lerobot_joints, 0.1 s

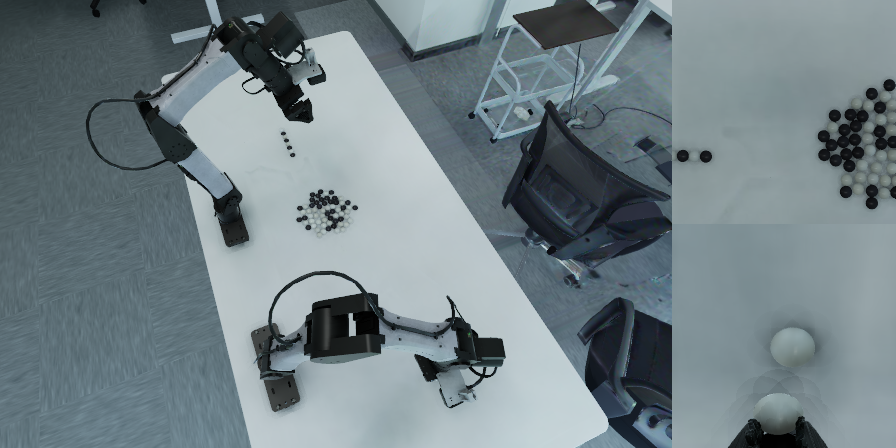R joints -22 118 83 -53 0 68, 361 -374 34, 4 -1 -100, -100 0 -4, 14. L joints 13 77 98 -84 5 12, 274 282 316, 46 2 -89, 1 -100 -2, 94. Camera 88 -423 994, 18 46 -87, 93 -37 0
{"right_j1.pos": -21.9, "right_j2.pos": 117.7, "right_j3.pos": 83.0, "right_j4.pos": -52.6, "right_j5.pos": -0.2, "right_j6.pos": 67.9, "right_grip.pos": 15, "left_j1.pos": 13.2, "left_j2.pos": 77.1, "left_j3.pos": 97.9, "left_j4.pos": -83.7, "left_j5.pos": 5.2, "left_j6.pos": 11.7, "left_grip.pos": 100}

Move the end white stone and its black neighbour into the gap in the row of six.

{"right_j1.pos": -22.0, "right_j2.pos": 118.2, "right_j3.pos": 83.1, "right_j4.pos": -52.5, "right_j5.pos": -0.2, "right_j6.pos": 68.1, "right_grip.pos": 12, "left_j1.pos": 13.2, "left_j2.pos": 77.1, "left_j3.pos": 97.9, "left_j4.pos": -83.7, "left_j5.pos": 5.2, "left_j6.pos": 11.7, "left_grip.pos": 100}
